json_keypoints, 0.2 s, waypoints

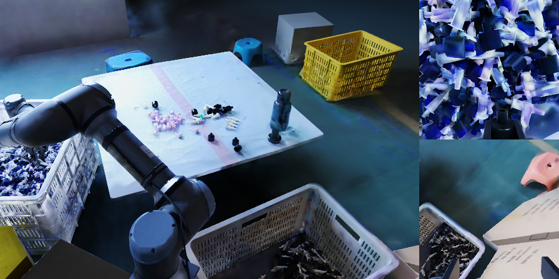R 374 -363 420, 48 1 -88, 1 -100 0, 88. L 257 1098 -81, 0 0 -100, 100 3 0, 26. Camera -369 -29 901, 70 34 -63, 44 -90 0
{"right": {"points": [316.8, -363.4, 525.0, 373.4, -308.9, 419.7, 374.6, -416.4, 419.5]}, "left": {"points": [256.9, 1097.5, 39.3, 280.2, 1098.2, -80.7, 234.0, 1096.9, -80.7]}}

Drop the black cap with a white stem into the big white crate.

{"right": {"points": [316.8, -363.4, 525.0, 373.4, -308.8, 419.7, 374.6, -416.4, 419.5]}, "left": {"points": [257.1, 1099.1, 30.1, 267.3, 1098.8, -89.9, 247.2, 1098.1, -89.9]}}
